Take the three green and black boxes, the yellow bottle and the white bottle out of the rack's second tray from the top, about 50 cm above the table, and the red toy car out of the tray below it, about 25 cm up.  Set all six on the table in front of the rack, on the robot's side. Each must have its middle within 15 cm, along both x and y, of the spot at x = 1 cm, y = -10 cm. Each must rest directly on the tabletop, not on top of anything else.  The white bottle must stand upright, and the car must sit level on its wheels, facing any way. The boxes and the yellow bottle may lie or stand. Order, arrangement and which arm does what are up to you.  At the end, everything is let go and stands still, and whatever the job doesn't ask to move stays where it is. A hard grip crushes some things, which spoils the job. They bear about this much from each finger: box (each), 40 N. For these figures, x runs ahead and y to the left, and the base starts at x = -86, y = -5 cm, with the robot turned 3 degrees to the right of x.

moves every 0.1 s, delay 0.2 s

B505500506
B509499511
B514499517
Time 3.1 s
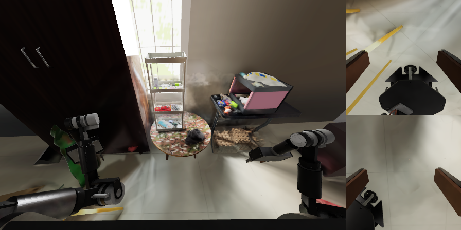C539 R621664337498597524600502500074e645658276 L387665335499599490574508567074e418649293 E500539

B517499519
B518498521
B519498522
B519498522
B519497523
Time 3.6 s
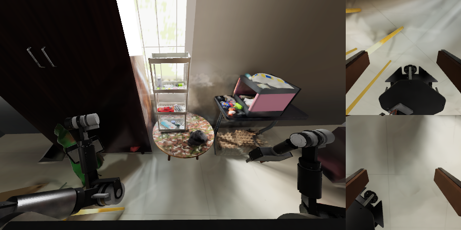C539 R616660335498597524600502500074e639655272 L381661332499599490574508567074e413646290 E500539

B519497523
B519497523
B518497523
B518497523
B518497522
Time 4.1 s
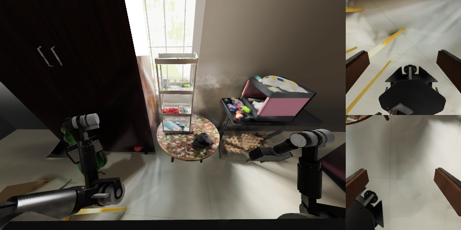C539 R615658338498597524600502501074e640652275 L381659333499599490573508568074e413643291 E500539

B518497522
B519497522
B519497522
B519497523
B519497523
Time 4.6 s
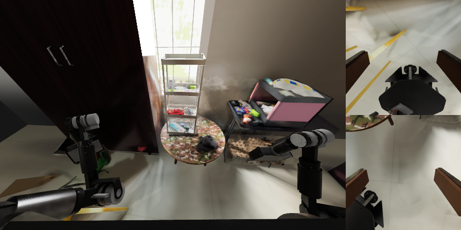C538 R619657335498597524600502499074e642651272 L384658334499599490574508567074e416642291 E500539

B519497523
B519498523
B519498522
B518498522
B518499522
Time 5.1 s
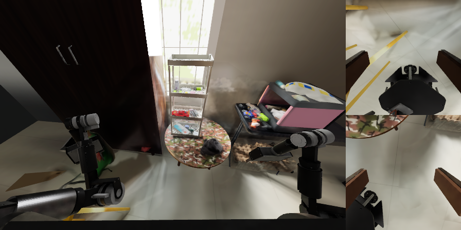C539 R618665338498597524600502500074e642659274 L384665336499599490574508567074e416650293 E500539

B518499523
B519499523
B519500523
B519500523
B519500523
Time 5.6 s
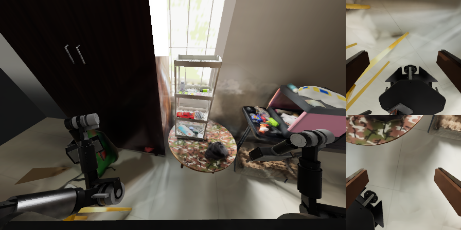C538 R615656342498597524600502501074e639650279 L380657337499599490573508568074e413641294 E500539

B519500522
B519500522
B519500522
B519500522
B519499523
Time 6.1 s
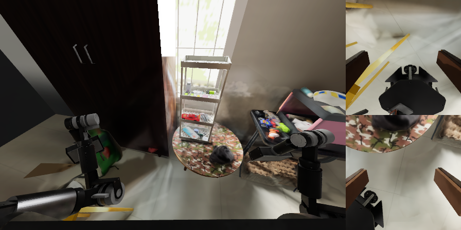C539 R616658336498597524600502500074e640652273 L381659332499599490574508567074e413643289 E500539

B519499523
B519499523
B520500523
B520500523
B520500522
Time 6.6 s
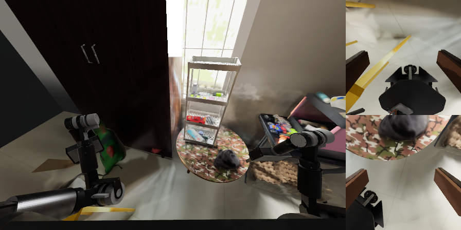C539 R616658340498597524600502500074e640652277 L382659336499599490574508567074e414643294 E500539

B519500522
B519500522
B519500523
B519500523
B519499523
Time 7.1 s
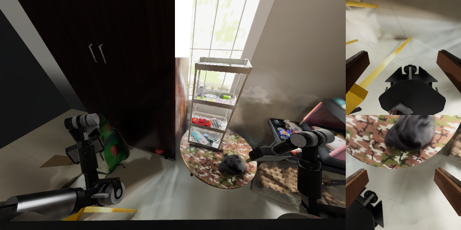C539 R617660339498597524600502500074e641654276 L382660335499599490574508567074e414645293 E500539

B519499523
B519499522
B519499522
B519500522
B519500522
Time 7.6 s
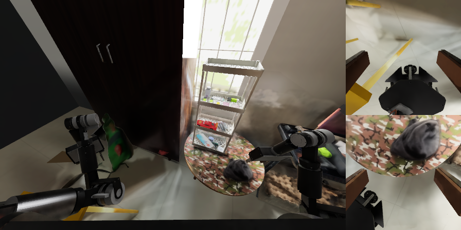C539 R614659339498597524600502501074e638654276 L379660333499599490573508568074e412644291 E500539

B520500523
B520500523
B515500517
B510500511
B506500506
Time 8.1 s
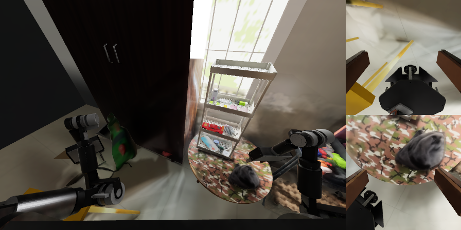C539 R618661339498597524600502501074e643655275 L383661333499599490573508568074e416646290 E500539

hold
hold
hold
hold
hold
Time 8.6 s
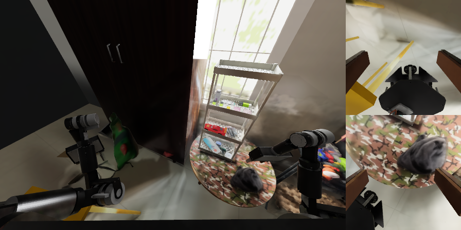C539 R612662334498597524600502499074e634656273 L377662334499599490575508566074e409647291 E500539

R496493506502501500500
R491487512504502499500
R483476523507505498492
R476467532510507498492
R472462537512507498490
R472461538512507498492
R471461538511507497490
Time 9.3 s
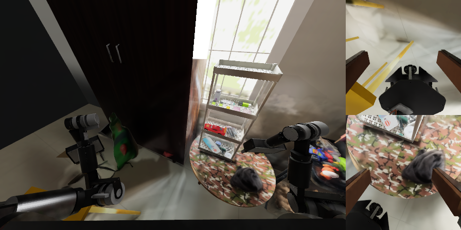C539 R603649347505592538599500489065e627651286 L377662333499599490575508566074e409647291 E500539

R471461538511507497493e479475539
R471460538512507498491e479474536
R472460537512507498492
R473460537512507497490
R474460537511507497492
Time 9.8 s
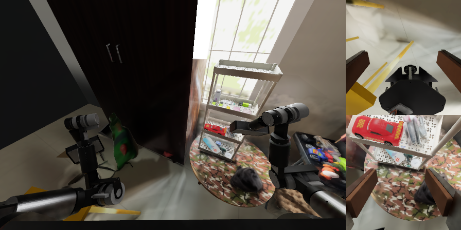C539 R592627370515582556597499475051e619637308 L382661334499599490574508567074e414646292 E500539

R482457534508505498494
R491454532506503499500
R503455532503501500500e483468522
R510457532e486469519
R509472525
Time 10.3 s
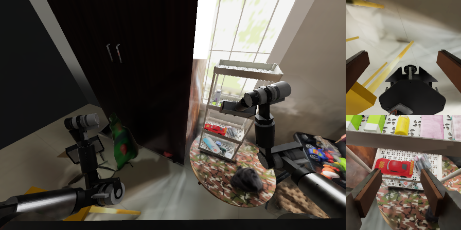C539 R586604389522573564595500468043e609622321 L382661334499599490574508567074e414646292 E500539

R508484518
R504493509
R501498502e493500499
Re493502498
hold
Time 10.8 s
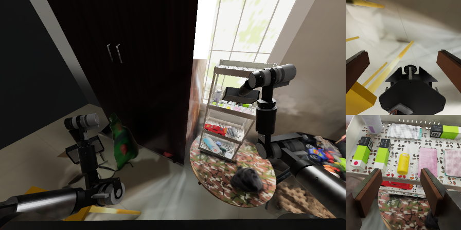C539 R589596397522573565595500468043e607614326 L382661334499599490574508567074e414646292 E500539

hold
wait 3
R503505508
R506510515
R510518523500501500500
R513525530e494513491
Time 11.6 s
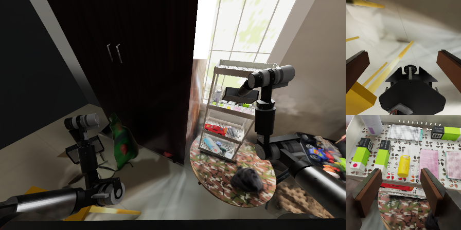C539 R590598400522573565595500468043e605616324 L382661334499599490574508567074e414646292 E500539

R511529525e492516489
R506530518499501500500
R504525511
R502522505
R501516502
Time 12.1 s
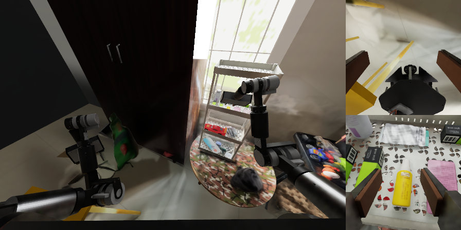C539 R595611412523573565594500466043e605623320 L382661334499599490574508567074e414646292 E500539

R501511500e492508493
R501505500500500500493e491505495
R499502500500500500493
R499500500500500500486
R500500500500500500486
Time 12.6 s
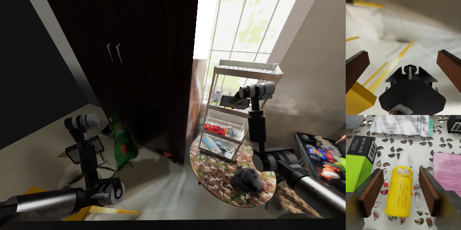C539 R595616413523573564594500466038e603626318 L382661334499599490574508567074e414646292 E500539

R500500500500500500486
R500500500500500500486
R500500500500500500487
R500500500500500500488
R500500500500500500488
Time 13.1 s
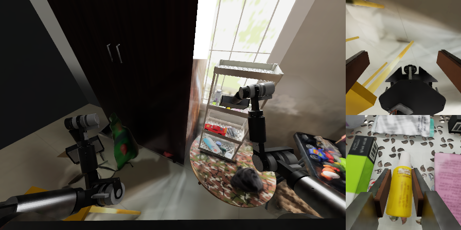C539 R595616413523573564594500466020e603626318 L382661334499599490574508567074e414646292 E500539

R500500500500500500493
R500500500500500500493
R500495500500500500493
R500490500
R499479499
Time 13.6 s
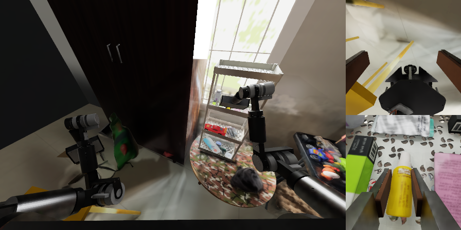C539 R595616412523573564594500466020e603625318 L382661334499599490574508567074e414646292 E500539

R499470498
R499473498
R499479498e487488506
R499489499e488495502
R498497499
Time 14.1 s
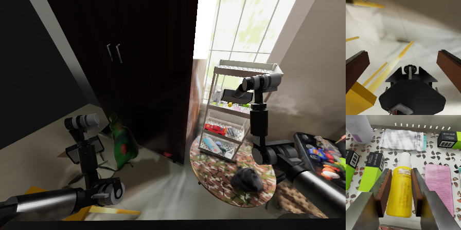C539 R595604411524573564594500466020e602620322 L382661334499599490574508567074e414646292 E500539

hold
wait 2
R496500491
R492500482
R484499465
R478499451
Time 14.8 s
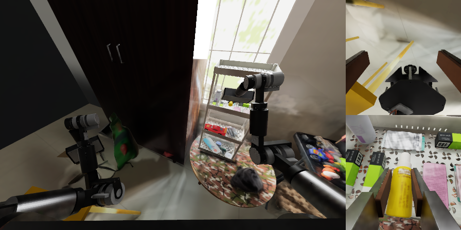C539 R593603407523573564594500466020e598621321 L382661334499599490574508567074e414646292 E500539

R478503449e480517485
R480508451e480518483
R491527464
R503543478500498500490
R511555486
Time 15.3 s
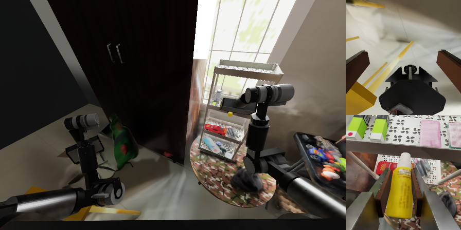C539 R584608383523573565594500466020e593631311 L382661334499599490574508567074e414646292 E500539

R516561490
R517563490499499500490
R517563490
R517563490
R517563490499499500490
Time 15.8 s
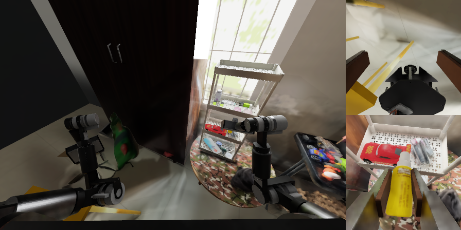C539 R591639378521572566595500469020e603652288 L382661334499599490574508567074e414646292 E500539

R517563490
R517564489499499500490
R517564489e529513453
R517563489499499500490e528509457
R517562490499498499490
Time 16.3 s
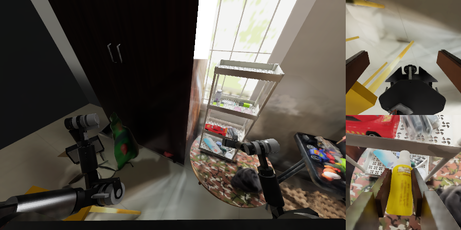C539 R600672374520572566596501470020e615664262 L382661334499599490574508567074e414646292 E500539

R517563490
R517563490
R516562490499499500490
R512559491
R509557493
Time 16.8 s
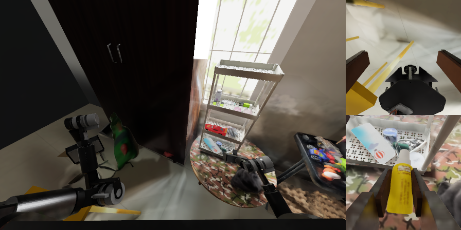C539 R608705370518572566596500473020e625666244 L382661334499599490574508567074e414646292 E500539

R504554496
R501550498
R500540499
R500531499
R500520500
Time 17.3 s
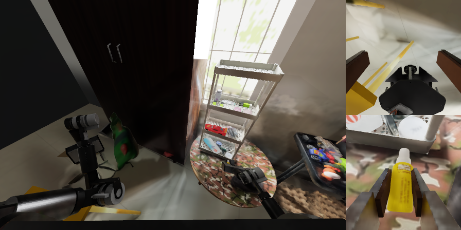C539 R611732368518573566596500473020e626666240 L382661334499599490574508567074e414646292 E500539

R499514500
R499509500
R500505500
R500502500500499500519
R500500500500499500519
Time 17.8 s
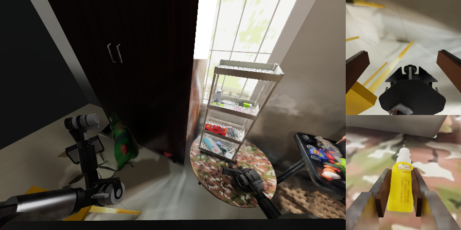C539 R611739368518573566596500473020e625666240 L382661334499599490574508567074e414646292 E500539

R500500500500500500509
hold
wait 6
R500492498
R499484496
R497470495
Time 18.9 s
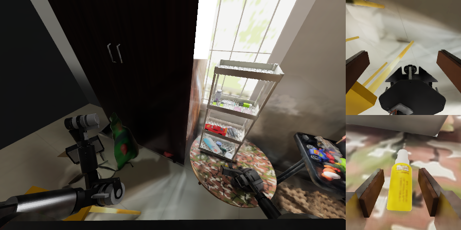C539 R610738368518573566596500474038e625666240 L382661334499599490574508567074e414646292 E500539

R495457494
R490449500
R486445506
R482442511
R481441514
